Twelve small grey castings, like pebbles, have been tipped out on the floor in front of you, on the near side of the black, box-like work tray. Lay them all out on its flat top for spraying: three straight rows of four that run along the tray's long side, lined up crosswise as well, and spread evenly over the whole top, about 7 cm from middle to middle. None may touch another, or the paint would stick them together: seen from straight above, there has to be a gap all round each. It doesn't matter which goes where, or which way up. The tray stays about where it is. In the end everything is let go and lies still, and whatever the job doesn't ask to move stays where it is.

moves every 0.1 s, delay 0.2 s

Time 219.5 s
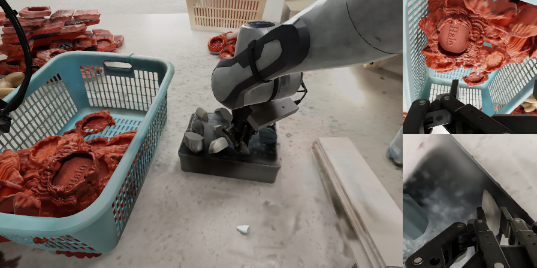C541 R530644394500600498417499444023e567519299 L415574334496588547400500493088e438531186

R502510506503502500490
R502508505503502499490
R502505504
R502502504
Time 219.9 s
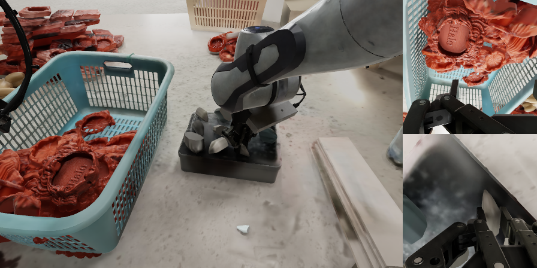C541 R530646395500600498417499444023e567520301 L415574334496588547400500493088e438531186

R502500504
R502500504
R502500503
R502501501
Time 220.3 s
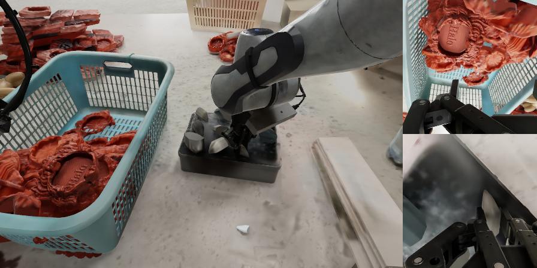C541 R530647395500600499417499445023e566520301 L415574334496588547400500493088e438531186

hold
R501501498
R501501498
R502500498
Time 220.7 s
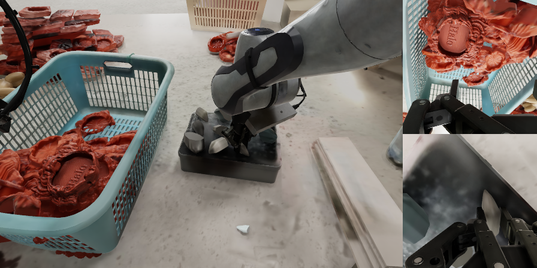C541 R530647396500600500416500446023e566520301 L415574334496588547400500493088e438531186

R502500499
R502499500
R502499500
R502498500
R501498500
R501498500500499500525
R501498500500499500525
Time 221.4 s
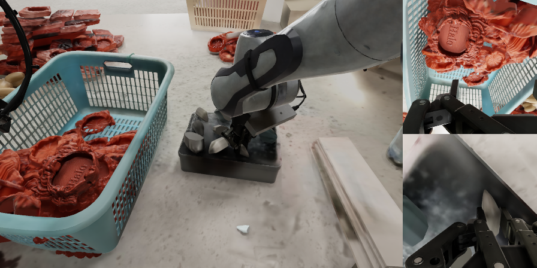C541 R530648396500600500416500446023e566520301 L415574334496588547400500493088e438531186

R501498500500499500525
R501498500500499500516
hold
hold
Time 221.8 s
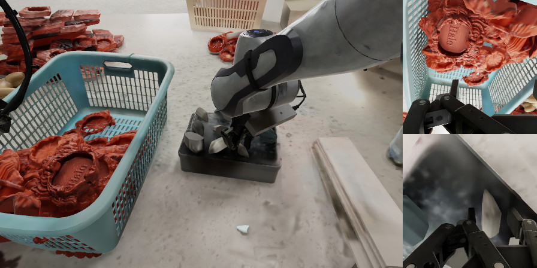C541 R530648396500600500416501445046e566520301 L415574334496588547400500493088e438531186

hold
hold
hold
hold
hold
